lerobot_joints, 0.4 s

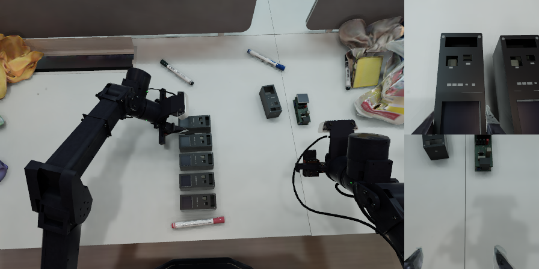R joints 1 74 56 -35 0 0, 345 -300 142, 57 0 -82, 1 -100 1, 57. L joints -16 142 124 -52 43 67, 487 41 40, 1 -73 -68, -100 -1 0, 39. Camera 158 -3 756, 38 -2 -93, -3 -100 1
{"right_j1.pos": 0.8, "right_j2.pos": 73.5, "right_j3.pos": 56.1, "right_j4.pos": -34.9, "right_j5.pos": -0.3, "right_j6.pos": -0.4, "right_grip.pos": 65, "left_j1.pos": -16.2, "left_j2.pos": 142.3, "left_j3.pos": 123.5, "left_j4.pos": -52.5, "left_j5.pos": 43.1, "left_j6.pos": 67.2, "left_grip.pos": 45}

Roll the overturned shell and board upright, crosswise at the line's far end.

{"right_j1.pos": 2.2, "right_j2.pos": 80.2, "right_j3.pos": 58.6, "right_j4.pos": -30.4, "right_j5.pos": -0.6, "right_j6.pos": -0.4, "right_grip.pos": 66, "left_j1.pos": -16.6, "left_j2.pos": 142.2, "left_j3.pos": 124.0, "left_j4.pos": -52.8, "left_j5.pos": 41.3, "left_j6.pos": 67.0, "left_grip.pos": 44}
